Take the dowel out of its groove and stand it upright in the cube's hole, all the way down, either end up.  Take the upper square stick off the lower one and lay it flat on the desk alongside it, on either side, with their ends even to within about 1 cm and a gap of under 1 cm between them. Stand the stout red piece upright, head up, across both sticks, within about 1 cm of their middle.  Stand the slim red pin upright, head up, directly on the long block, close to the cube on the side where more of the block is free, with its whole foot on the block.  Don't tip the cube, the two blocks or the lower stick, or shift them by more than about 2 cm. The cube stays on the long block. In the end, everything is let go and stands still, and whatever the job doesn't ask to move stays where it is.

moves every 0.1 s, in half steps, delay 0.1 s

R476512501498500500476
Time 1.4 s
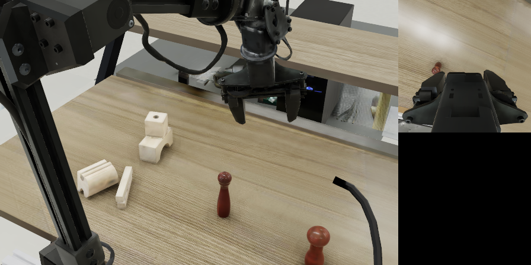C533 R520587387518596520402516512050

R449518507498498500476
R433530507496494504487
R430534511493494505500
R431538509491496505500
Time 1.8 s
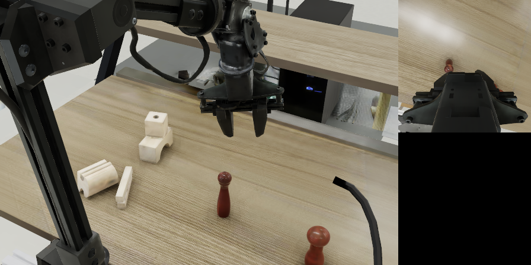C533 R511594387515598513402513513027

R451524507496494504500
R447520506498492504500
R439526508498496504500
R427534508495496506500
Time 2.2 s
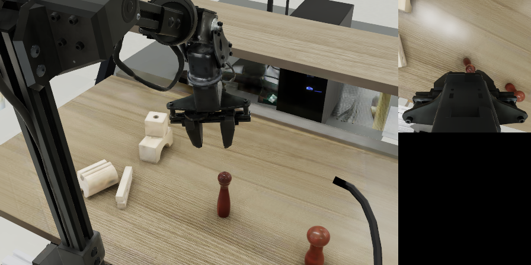C533 R500599388511599510401510511027

R451520505496494502500
R451518505498496504500
R439524506497500508500
R427532506495498512500
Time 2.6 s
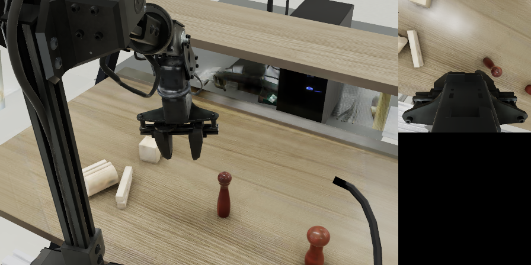C533 R491604388509599506401508511027

R443524506497498508500
R449522505497496506500
R449524503497498506500
R449524503498498504500
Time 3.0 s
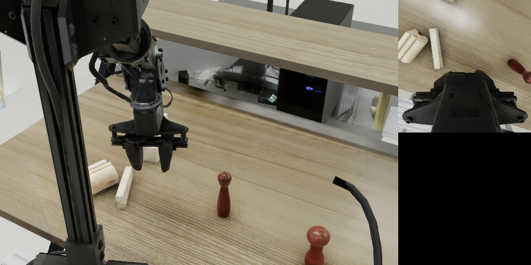C533 R481610389503600503401503510027

R460518502498496504500
R466514500
R476506501
R480506502500498502500
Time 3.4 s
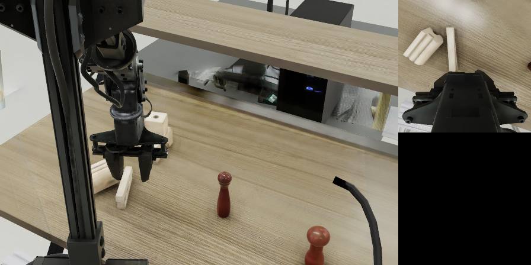C533 R476613389502600501400502509027

R482506502
R481508504
R481506506
R482506502500500502500
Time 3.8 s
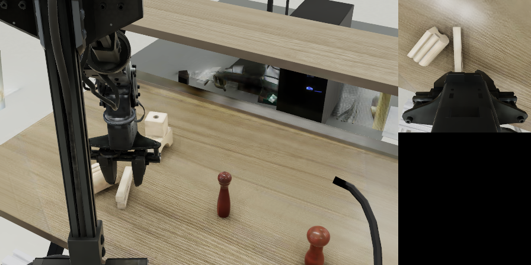C533 R474615390502600500400502509027

R482506502
R486502502
R489498505
R493496505
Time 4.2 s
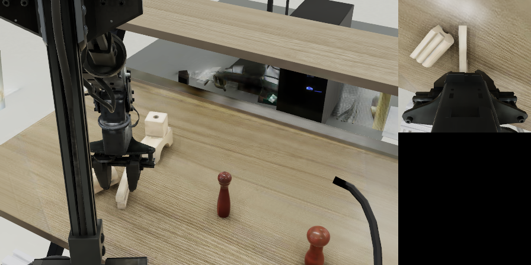C533 R472617389501600498400501508027

R493496505
R494494503
R494494503
R494496501
R496496504
hold
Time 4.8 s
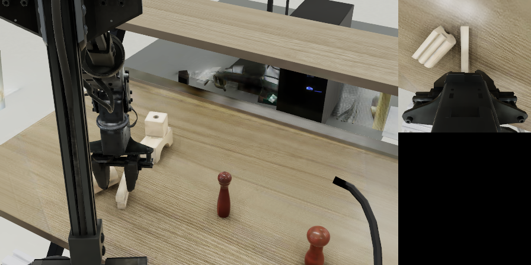C533 R471617389501600498400501508027

hold
hold
R508514503500502500500
R516528504500506500500
R514526501
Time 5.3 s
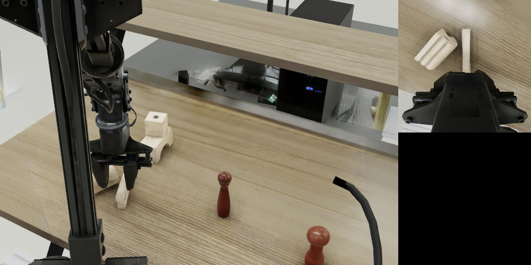C533 R471618391500600501400500509027

R509524495
R505516494
R504510496
R504506496498500500473
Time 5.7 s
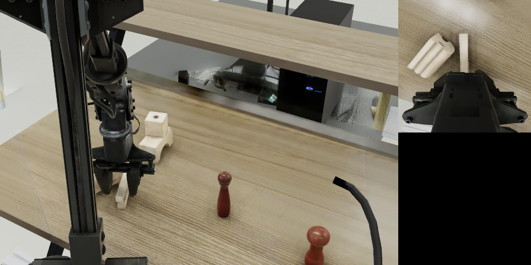C533 R472621391501600501401500510027

R502504496498500500473
R504504496498502500486
R504504496498500500491
R502504496498500500491
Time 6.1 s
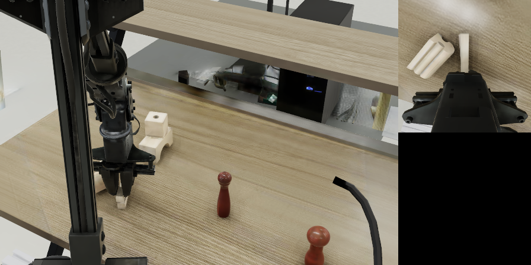C533 R472621391501600501401500510009

R502504496498502500491
R502486502500498500491
R501468506502492500491
R504476498501494508491
R507492487498496518491
R515490494503498528491
R519486496502496534491
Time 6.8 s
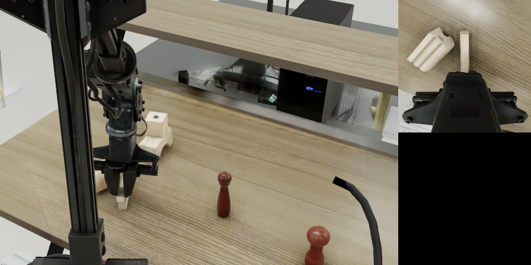C533 R473620389488599498401488505009

R520490504505498531491
R519496508505500525491
R517500510502500520491
R511500507501500514491
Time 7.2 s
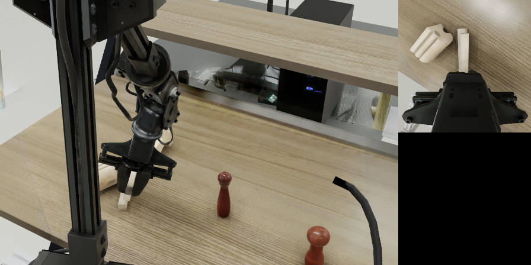C533 R475618389469595500405469503009

R508506505501500512491
R504508504503498512491
R506508505503500512491
R504504504501500506491
